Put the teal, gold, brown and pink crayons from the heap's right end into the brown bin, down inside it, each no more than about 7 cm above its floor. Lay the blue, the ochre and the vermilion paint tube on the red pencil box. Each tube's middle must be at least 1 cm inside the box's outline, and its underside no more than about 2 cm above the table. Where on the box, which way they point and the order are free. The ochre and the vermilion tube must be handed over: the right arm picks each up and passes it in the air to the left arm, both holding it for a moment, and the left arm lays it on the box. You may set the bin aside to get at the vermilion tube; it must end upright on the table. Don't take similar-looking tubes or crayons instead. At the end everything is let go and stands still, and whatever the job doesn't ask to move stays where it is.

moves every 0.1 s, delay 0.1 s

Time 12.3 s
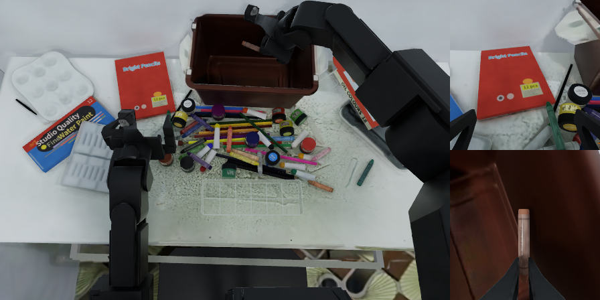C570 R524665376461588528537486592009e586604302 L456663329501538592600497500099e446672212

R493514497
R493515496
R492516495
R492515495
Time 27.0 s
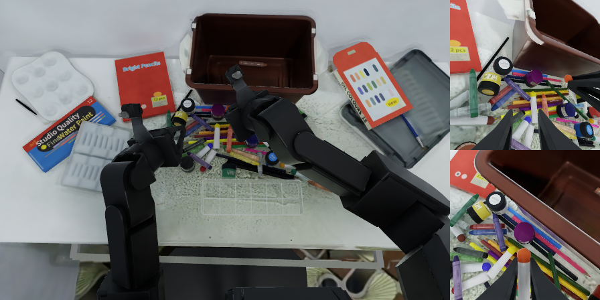C570 R504659331455576547579510560012e593642278 L478655318543551574583445489025e452673217

R487484492492509516500 L515487493497505492500
R489482494492511516500 L513487495498505492500
R489482494492511516500 L515487495498505491500
R492486494496505510500 L508491497499502494500e487498506
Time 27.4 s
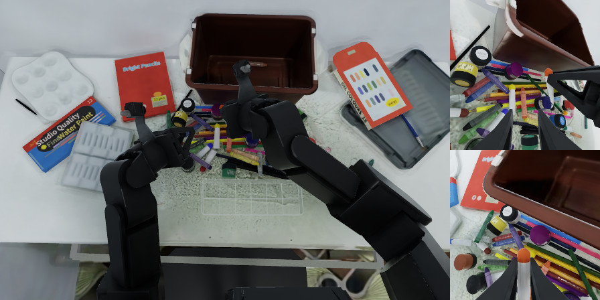C570 R500655329448572546584533544012e587649274 L483652316554550568574434489025e451673219

R494488495497504509500 L510490497499502494500e484498507
R497488497496507510500 L509493494498504497500
R494487496495506510500 L508490497499503495500
R494488496498503507500 L507492498500502496500e490498505
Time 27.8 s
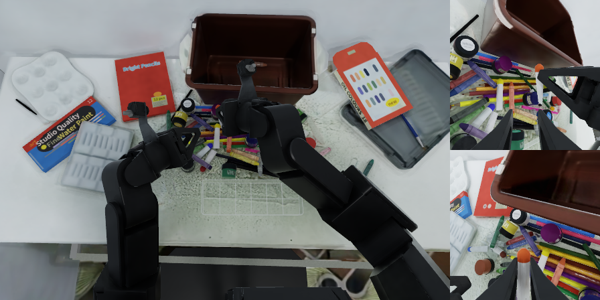C570 R497653328444570545583545533012e582652272 L486651314560548564568428490025e448672220

R497488498499504507500 L506492498500502496500e487498505
R498490497497505508500 L507494496500504498500
R496489496497505508500 L505493498500502497500
R496489497498504507500 L506493497499502497500
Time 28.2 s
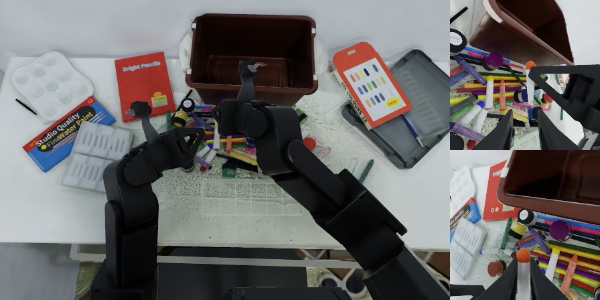C570 R496652327442568545581552526012e579654270 L489649313564545562564424490025e446672221

R498489498499503506500 L506493498500502497500e490498506
R501492499500502504500 L505493499e489498505
R501493499501501503500 L500497499
R502493500 L498497500
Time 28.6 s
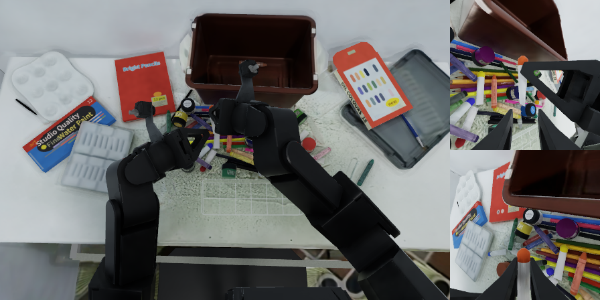C570 R494651326441567545580556522012e576655269 L491648313567544560560421490025e445671222

R502494499e503499501 L499496500
R502493499 L499496500
R502495500 L500497500
R502498501
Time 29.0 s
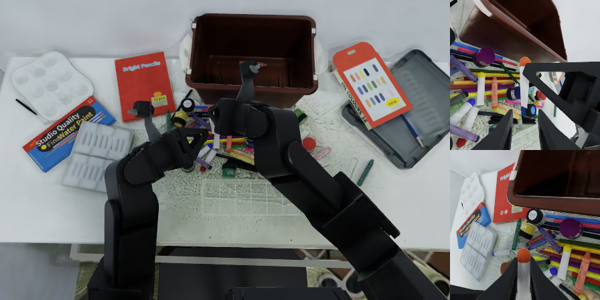C570 R494649325439565545578558522012e576656269 L490648313567544560561421489025e444671222

R502499501
R502499501
R502500501
R502501501
R502501501
R502501500
hold
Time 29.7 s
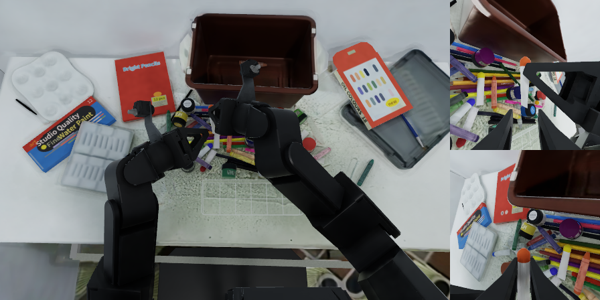C570 R494649326439565546578558522012e576655269 L491648312567543560561421489025e444671223

hold
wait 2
L502502503
L504503505
L508507508501500501500
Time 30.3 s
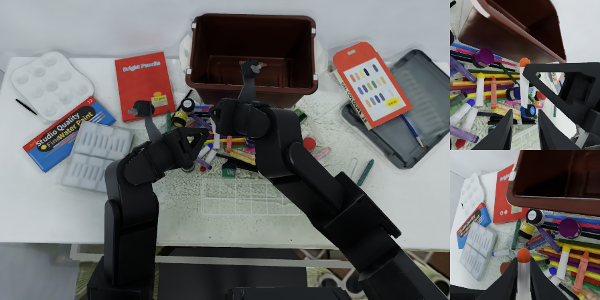C570 R495649326439565545578558522012e577655269 L491647313567543560561421488025e444671223

L510510510
L508512508e500500503
L507509507499500500500e501500504
L508508506
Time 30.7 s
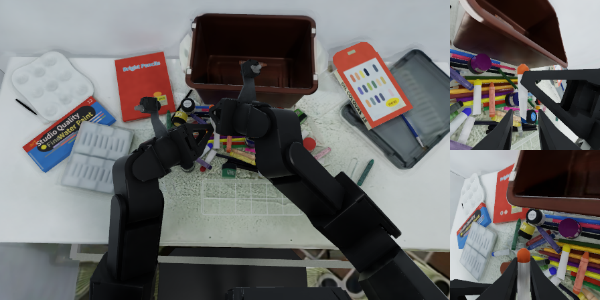C570 R495649326439565545578558522012e577655269 L493648316567542562562422486025e444671224

L506509505
L506507505
L506507506
L506507505
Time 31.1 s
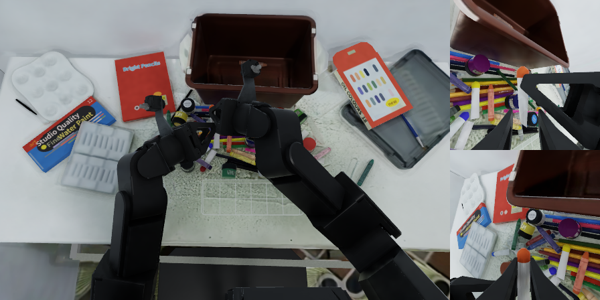C570 R495649326439565545578558522012e577655269 L495650317567543561562423486025e444671226

L506507505
L507506504
L506505503499500499495
L505504502499500499495
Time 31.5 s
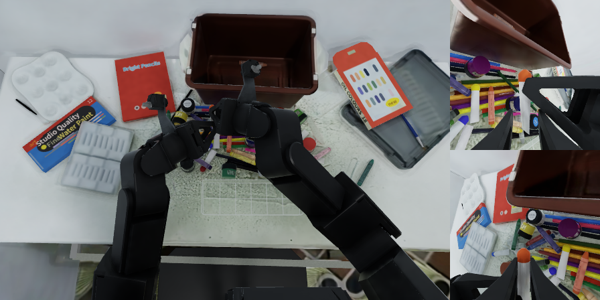C570 R495649326439565546578558522012e577655269 L496651318567543561562423486024e444671226

L504504502498500498490
L504504502498500498490
L504504502499499499491
L502502501499500499494
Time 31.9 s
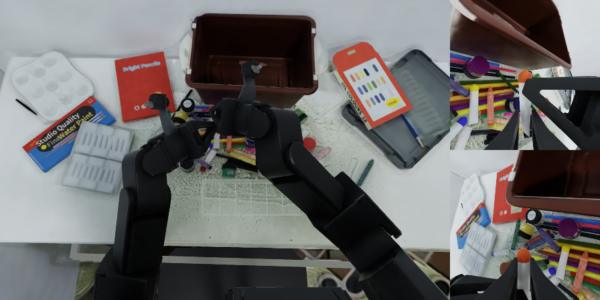C570 R495649326439565546578558522012e577655269 L496651318567543561562423486011e445671226

L501501500499500499495
L501501501500500499495
L501501500500500500495
L501502500499500500495
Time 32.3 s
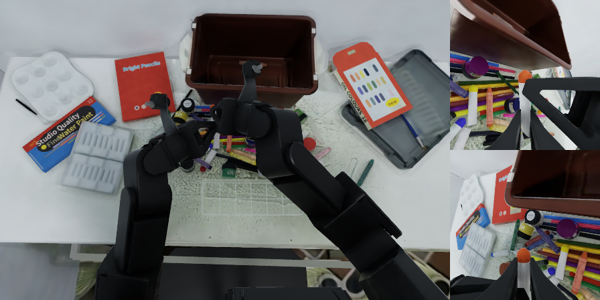C570 R495649326440565546579558522012e577655269 L497651319567542561562422486008e446671226

L501501500499500500505
hold
hold
hold
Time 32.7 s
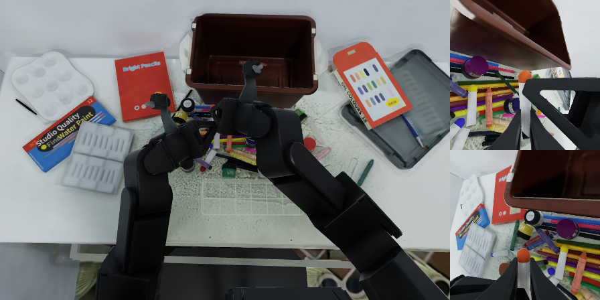C570 R495649326440565546579558522012e577655269 L497651319567542561561422487008e446671226

R499500500500500500517
R499500500500500500517
R500500500500500500511
L499498499
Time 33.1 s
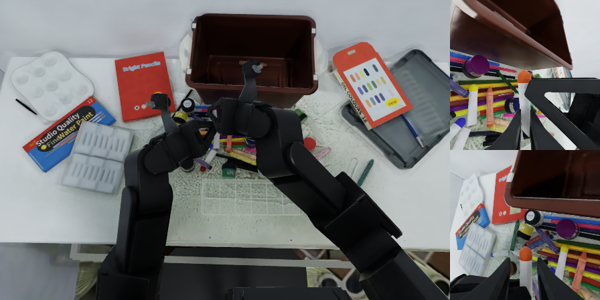C570 R495649326440565546579558522028e577655269 L497652319567543561561422488008e446671227

L499498499
L499498500
hold
R503497498
R506494496
R512491492501498498495 L497500502500500501500
R518491490502496496495 L494501504500499503500
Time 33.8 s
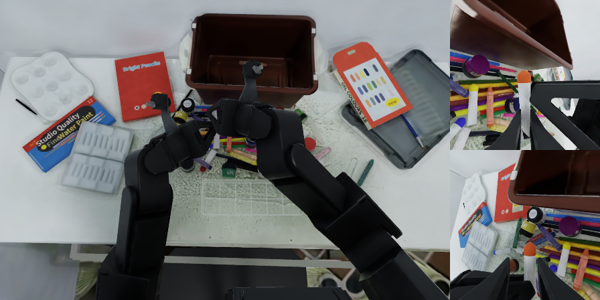C570 R495647323438565544578559523027e579655269 L497652319567543561561422487008e445671228

R524493491505494492495 L486503509498499507500
R524495491507492490500 L480506513496500511500
R522501491508489488500e538477510 L472509519497499515500
R521506492508488486500e539474511 L470511521495499515500
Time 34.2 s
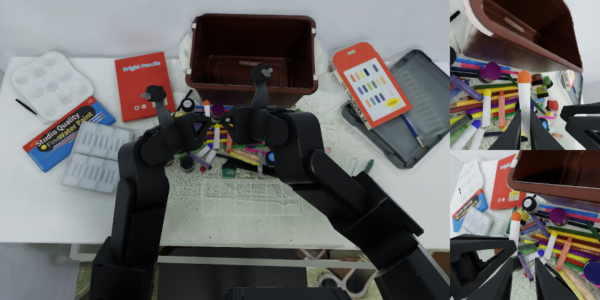C570 R503646318440569540580548536022e589650271 L490652324560553560571431490008e440669234

R522509493508487485500 L470514520494499515500
R519508492508487486500 L469512522495498516500e463478529
R519510490506487486500 L469513520494498516500e461475529
R521509492507487486500e531471507 L467513520494499518500
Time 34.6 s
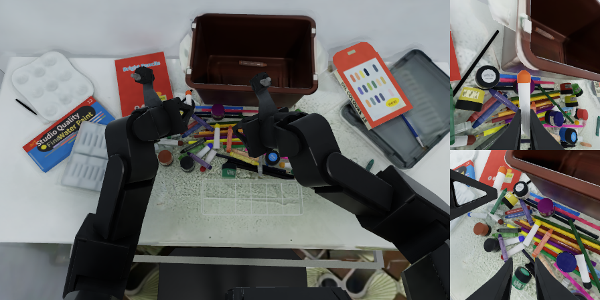C570 R509649315446576537578528556022e601642274 L479656331546568556584446496008e430662245

R521509493507488486500e530469508 L468512521494498516500
R522509493508488485500 L470513520494499514500
R520509492507487486500 L467514521495498514500e470471522
R520509492507487486500 L465514521494498514500e469469522
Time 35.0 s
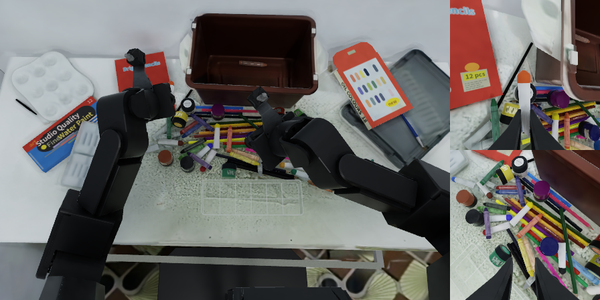C570 R515652311452581535570511570022e610633276 L470659338533578553592462500008e421655253

R523508495508488486500 L464513519494499515500
R522508494508488486500e519471504 L467512520495498513500
R522509493507488486500e518471505 L467514519494498514500
R521508493508487486500 L464513520494497514500e483471519
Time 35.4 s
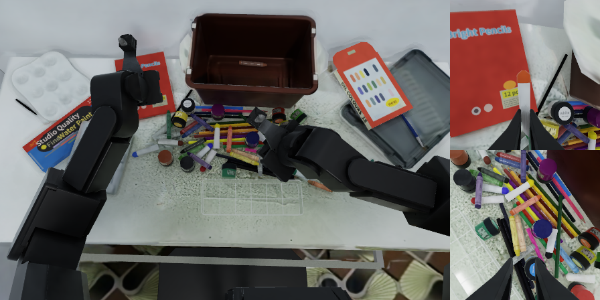C570 R522656307461586534555492583022e616625276 L459662346517586548598479502008e413645261

R521509493508488487500 L464513520495497513500e483470518
R520509492507488486500 L463514518495498512500
R521508493507488486500 L470521515495498508500
R520507493507487487500e510477503 L474524514496497505500
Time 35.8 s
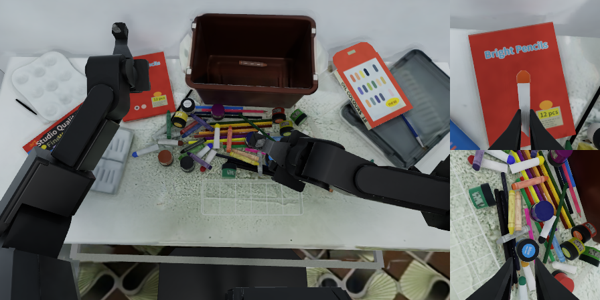C570 R528660304470588536535475590022e620618277 L448666354502590544600496504008e409636267

R521510493507488487500e510478502 L480524509497497503500
R521509496507489487500 L487522505e498495502
R516511496505492490500 L494519501e497496501
R514510499504494492500 L494515499
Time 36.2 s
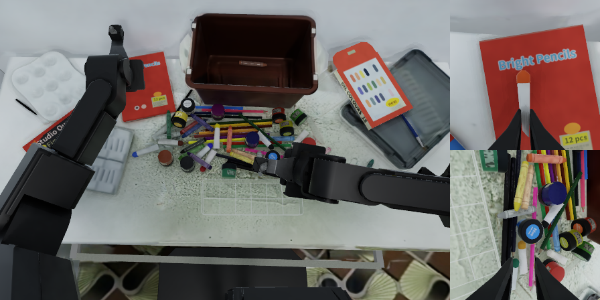C570 R535664301479589540512461591022e623612278 L444674358498590543600499505008e409635269

R511509501502497495500 L492510499
R508506506502500497500 L494509498
R507504506 L496508497
R506503505e502493501 L496506497
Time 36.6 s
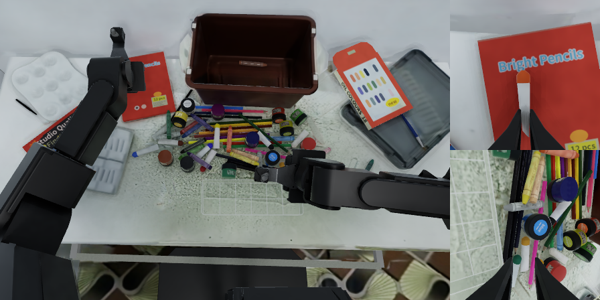C570 R535666299480589540507460592022e623612278 L442675359497590543600500506008e410634269

R506502505e502493501 L497505497499500500516
R506501506 L497505497499500500516
R506501505 L497505497498500500511
R506502505 L497505497
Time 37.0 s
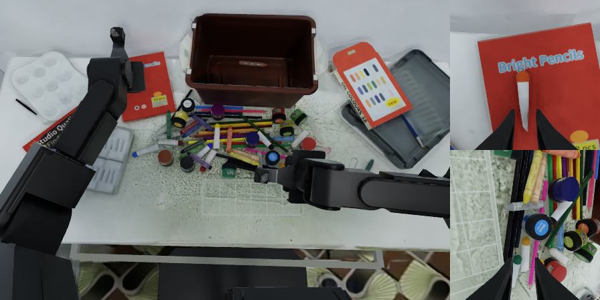C570 R535666299480589540506460592022e623611278 L443676359498590543600500505022e409634269

R506502505 L496503498
R505501504 L497502499
R502500502 L498502499
L500500499
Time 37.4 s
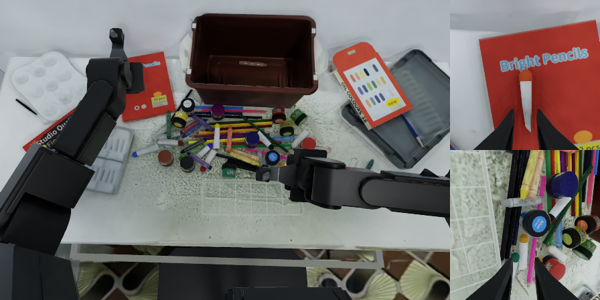C570 R537666300481589541507459591022e624610278 L442676359497590543600500506022e409634269

L500497499
L500487498
L501480498
L503476501
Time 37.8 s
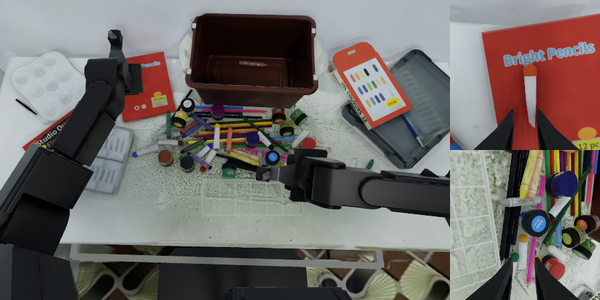C570 R537666300481589541507459591022e624610278 L440676356497592539600501507022e408633269

L505477503503501499500e493487505
Re500494503 L504479504503501499500e493486505
Re499493504 L501481503503502502500
L503484502503501501500
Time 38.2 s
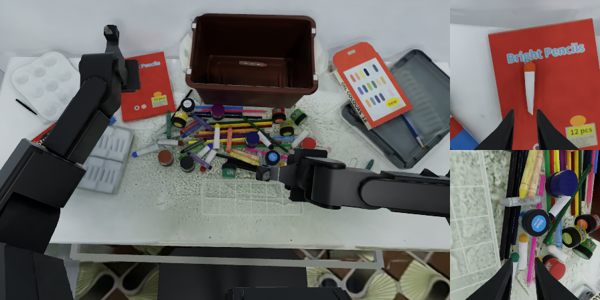C570 R537666301482589542507459591022e623609279 L440671356497592540600500507022e406630269

L506485502
L505484502
L503483503e494486505
L502485503e493485505
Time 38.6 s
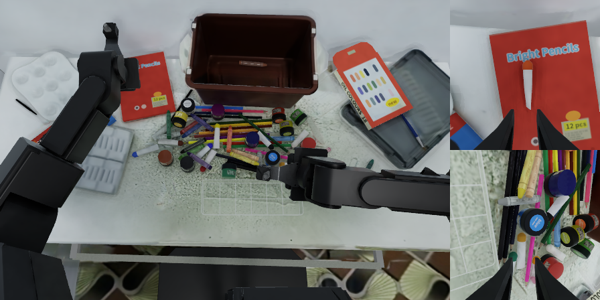C570 R537666301482589542507459591022e623609279 L441669355498592540600499508022e405629270

L501486503502502501500
L503490503
L505493502
L505493503
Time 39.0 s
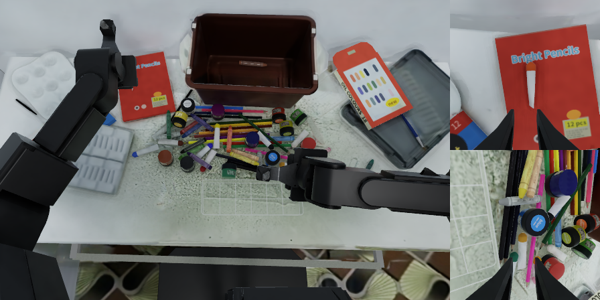C570 R537666301482589542507459591022e623609279 L440667356497591540600500507022e404626271

L505493503
L505493502
L505494502
L503496501
L502498501
hold
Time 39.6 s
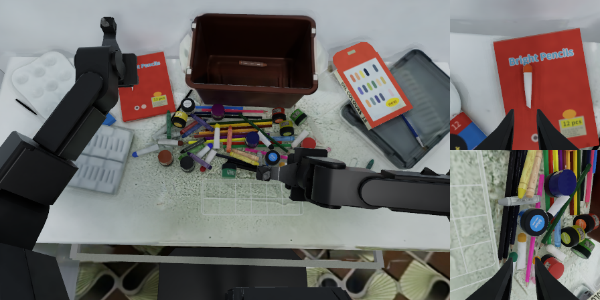C570 R537666301482589542507459591022e623608279 L441665356497591541600500506022e404626271

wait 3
R500503500
R501505500
R501510502500499500500
R502515504
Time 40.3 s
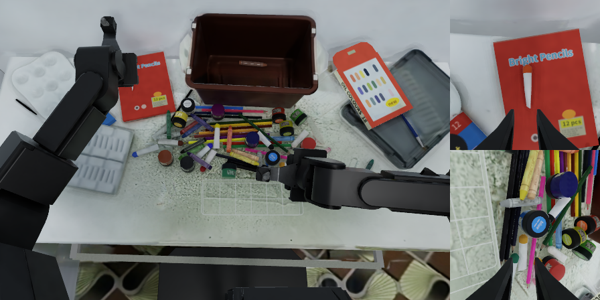C570 R536667300480589541506459591022e623608279 L441665356497591542600500506022e404626271

R505513506
R504511505
R502511503
R502513503
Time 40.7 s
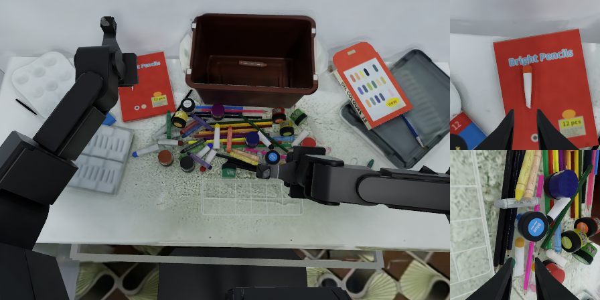C570 R537669303480589542506458591022e623609279 L441665356497591542600500506022e404626271

R502513502
R502513502
R501512502
R501510501
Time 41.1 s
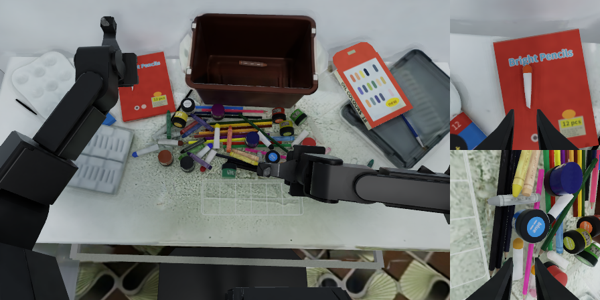C570 R538672304481589542507458591022e623609279 L441665356497591542600500506022e404626271

R500507500
R499505498
R498505498
R498505498
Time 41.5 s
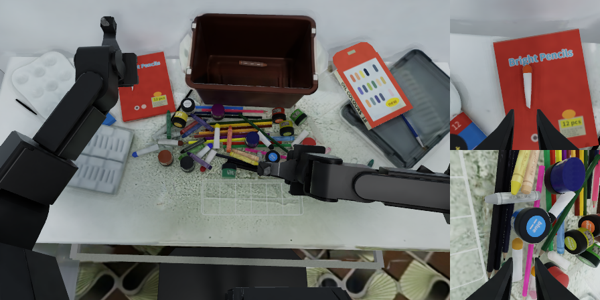C570 R538673305481589542507458591022e623610279 L441665356497591542600500506022e404626271

R498504498
hold
hold
hold
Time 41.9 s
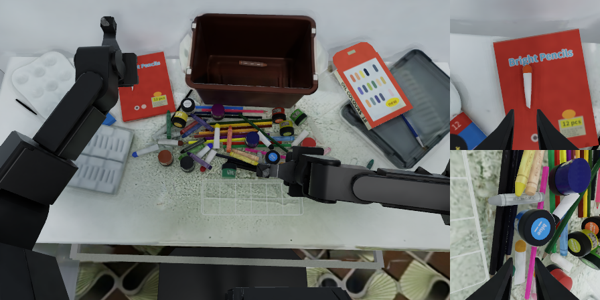C570 R538674304481589542507459591022e623611279 L441665356497591542600500506022e404626271

R500502500
R500504500
R501506501
R500507501499501500500
R500507503
